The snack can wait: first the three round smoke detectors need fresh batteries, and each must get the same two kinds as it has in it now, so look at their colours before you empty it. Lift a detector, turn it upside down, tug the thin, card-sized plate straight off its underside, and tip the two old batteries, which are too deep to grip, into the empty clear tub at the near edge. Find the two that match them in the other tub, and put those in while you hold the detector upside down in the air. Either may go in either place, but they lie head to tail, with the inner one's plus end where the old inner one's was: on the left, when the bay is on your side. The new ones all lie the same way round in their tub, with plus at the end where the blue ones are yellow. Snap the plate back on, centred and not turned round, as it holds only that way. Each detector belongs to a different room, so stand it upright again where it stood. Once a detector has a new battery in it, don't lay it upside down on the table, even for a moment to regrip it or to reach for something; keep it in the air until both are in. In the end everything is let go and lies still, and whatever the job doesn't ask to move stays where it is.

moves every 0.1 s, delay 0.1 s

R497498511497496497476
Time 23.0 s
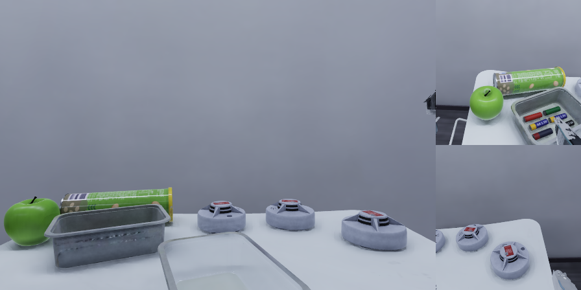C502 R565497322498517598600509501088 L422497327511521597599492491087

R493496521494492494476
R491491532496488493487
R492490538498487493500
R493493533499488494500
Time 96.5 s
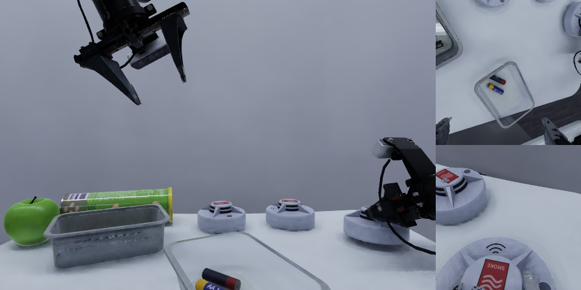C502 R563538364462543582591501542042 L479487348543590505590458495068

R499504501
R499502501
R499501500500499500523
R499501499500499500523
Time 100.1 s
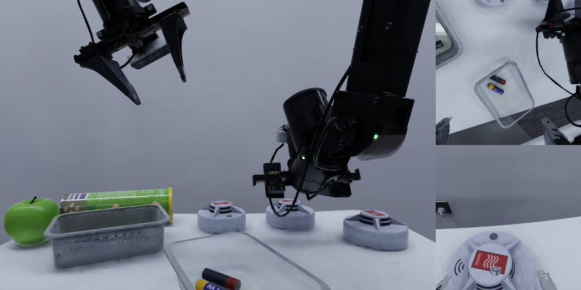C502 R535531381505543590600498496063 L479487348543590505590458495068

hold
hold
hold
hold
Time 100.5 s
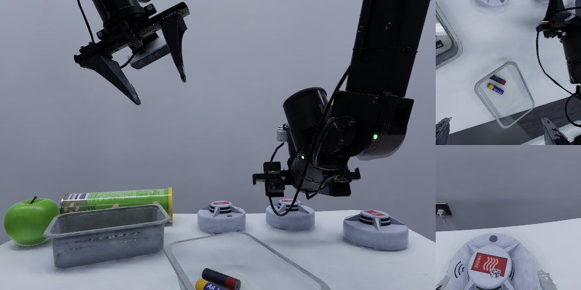C502 R535530381505543590600498495063 L479487348543590505590458495068

R499504505
R498507509
R498510512
R498510513500499500500
R498509511
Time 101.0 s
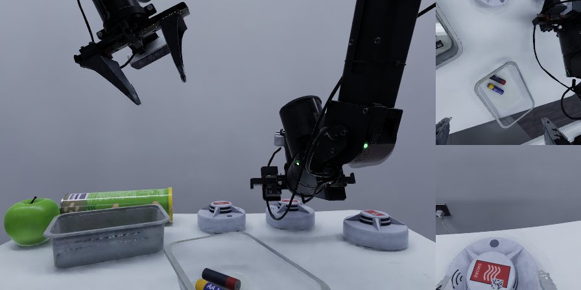C502 R535533384506542590600498495064 L479487348543590505590458495068

R497506508
R497506505500498500493
R498507504499498500493
R499508503499498500495
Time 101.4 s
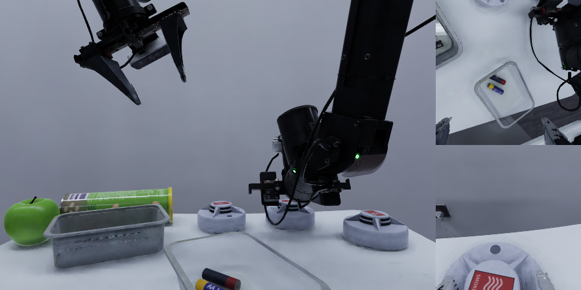C502 R534536387505542591600499495061 L479487348543590505590458495068

R499507502
R499507501
R498506501
R498503501
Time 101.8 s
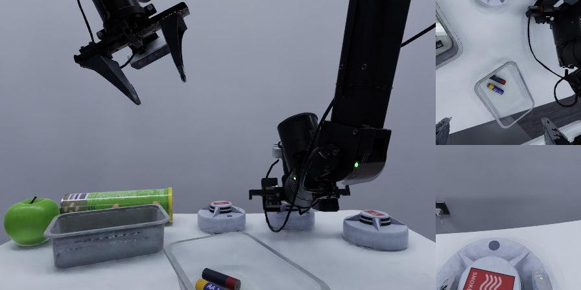C502 R534539388505543590600499495056 L479487348543590505590458495068

hold
hold
hold
hold
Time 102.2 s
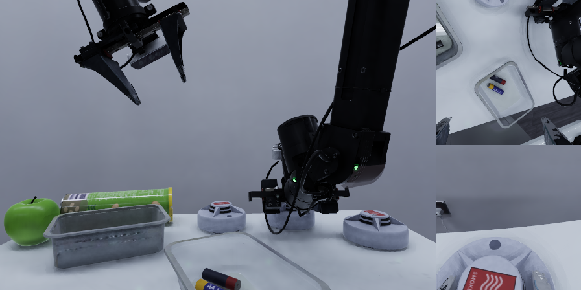C502 R534539388504543590600499496056 L479487348543590505590458495068

hold
hold
hold
R501500500500500500460
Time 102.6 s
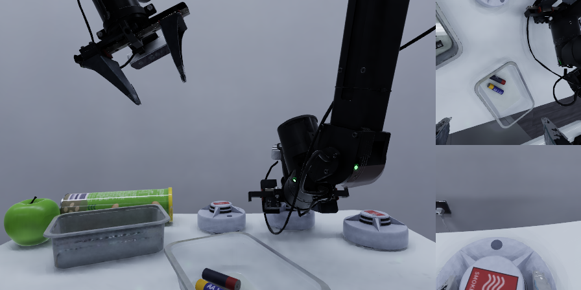C502 R534539388504543590600499497056 L479487348543590505590458495068

R500500500500500500460
R500500500500500500460
R500500500500500500460
R500496500500500500460
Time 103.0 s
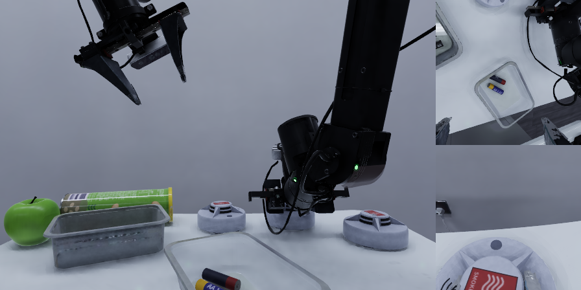C502 R534539388504543590600499497044 L479487348543590505590458495068

R500492500
R500475499
R500459500
R496451503502500506490
